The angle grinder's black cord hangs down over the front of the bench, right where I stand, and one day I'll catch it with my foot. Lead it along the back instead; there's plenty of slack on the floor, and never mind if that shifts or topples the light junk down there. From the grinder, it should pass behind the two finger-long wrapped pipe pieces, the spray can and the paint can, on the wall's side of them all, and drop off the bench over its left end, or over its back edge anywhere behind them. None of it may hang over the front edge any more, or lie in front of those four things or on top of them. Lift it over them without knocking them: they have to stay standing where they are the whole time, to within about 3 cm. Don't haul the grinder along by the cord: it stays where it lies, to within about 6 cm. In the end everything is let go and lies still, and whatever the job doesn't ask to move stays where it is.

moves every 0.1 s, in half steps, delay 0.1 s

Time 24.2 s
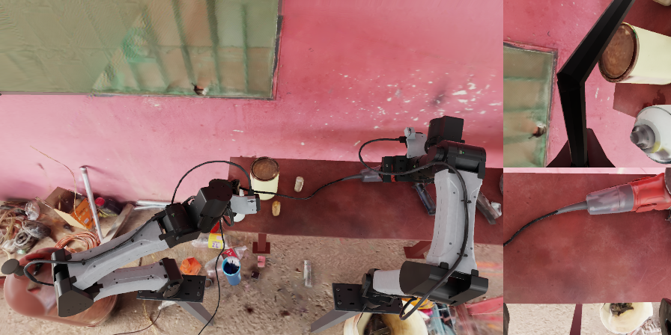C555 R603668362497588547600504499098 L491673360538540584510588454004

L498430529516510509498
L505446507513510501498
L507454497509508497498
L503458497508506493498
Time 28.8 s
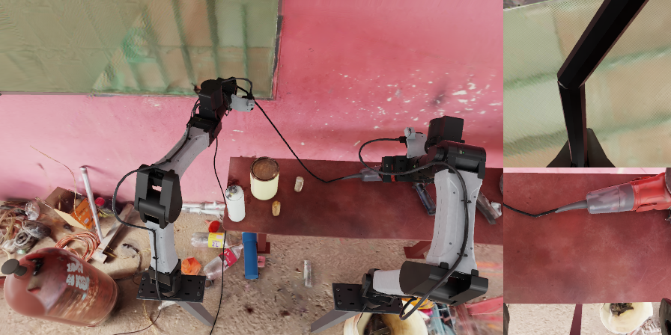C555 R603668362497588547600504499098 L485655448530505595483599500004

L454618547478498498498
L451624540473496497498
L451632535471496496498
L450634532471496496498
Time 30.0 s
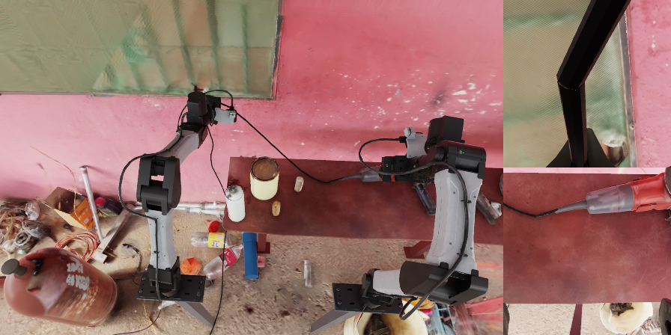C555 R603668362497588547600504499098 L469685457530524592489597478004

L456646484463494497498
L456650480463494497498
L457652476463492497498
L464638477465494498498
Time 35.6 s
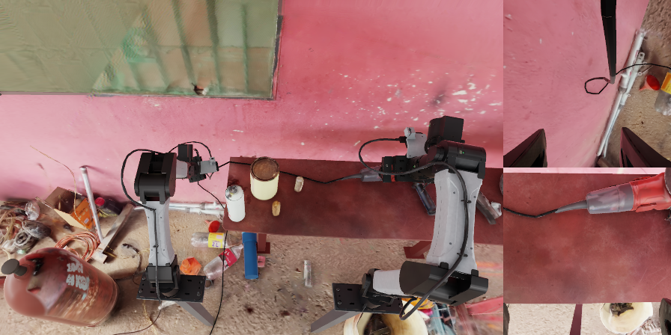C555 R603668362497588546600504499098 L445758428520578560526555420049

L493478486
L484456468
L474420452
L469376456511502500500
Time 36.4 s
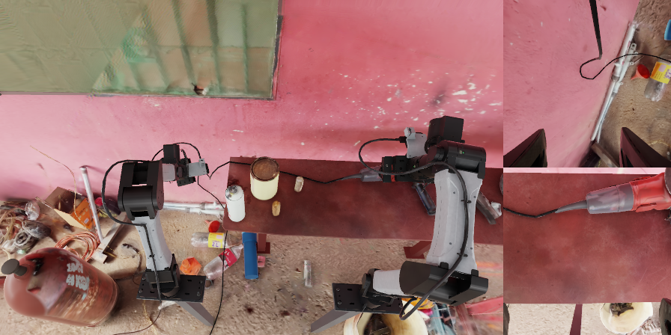C555 R603668362497588546600504499098 L437744415518579558527553420049

L509470501507506497500
L509474501506504498500
L507472502506504498500
L506470504506504498500
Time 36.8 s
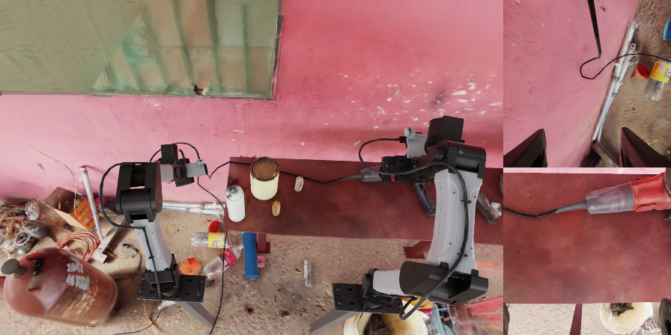C555 R603668362497588546600504499098 L437743414518579558527553419049

L506472504506502498500
L504480505
L501490504
L501496502
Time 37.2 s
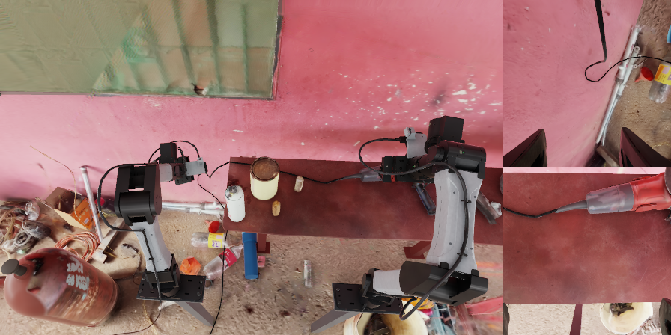C555 R603668362497588546600504499098 L437740414520578560526555420049

hold
hold
hold
hold
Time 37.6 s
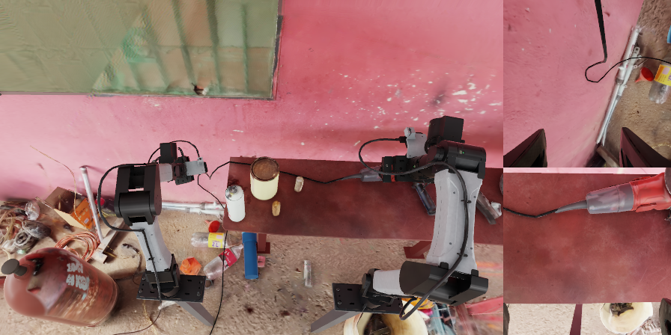C555 R603668362497588546600504499098 L437740414520578560526555420049

hold
hold
hold
hold
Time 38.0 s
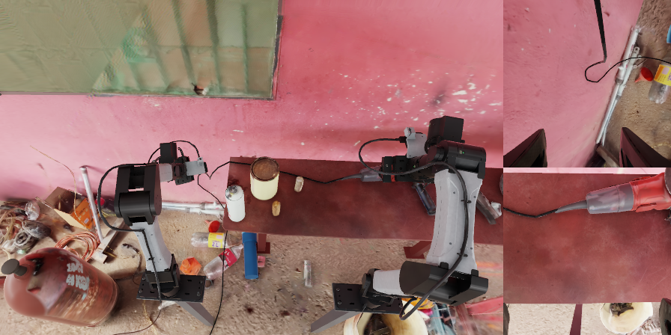C555 R603668362497588546600504499098 L437740414520578560526554420049

hold
hold
hold
hold
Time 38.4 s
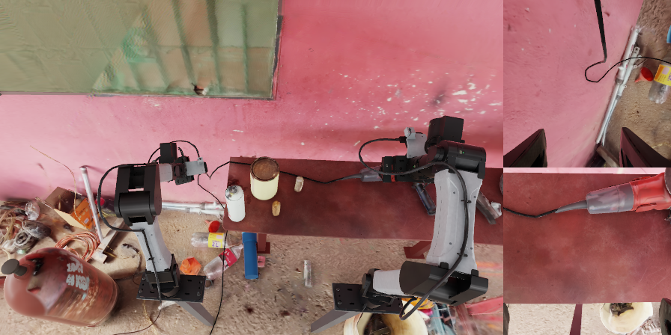C555 R603668362497588546600504499098 L437740414520578560526555420049

done
